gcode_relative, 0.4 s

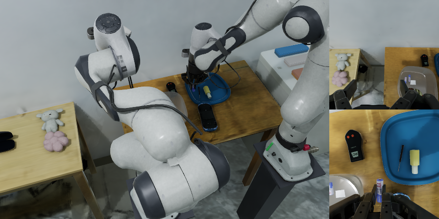R 422 -27 122, 0 3 -100, -16 -99 -3, 13. L 354 361 413, 50 0 -87, 2 -100 1, 87. Camera -513 416 1164, 61 -19 -77, -30 -95 0

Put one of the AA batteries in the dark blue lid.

T1 G91 G1 X8.5 Y-45.0 Z0.5 A-0.6 B0.1 C-0.1 S0.0
T2 G91 G1 X0.0 Y0.0 Z0.0 A0.0 B0.0 C0.0 S87.8
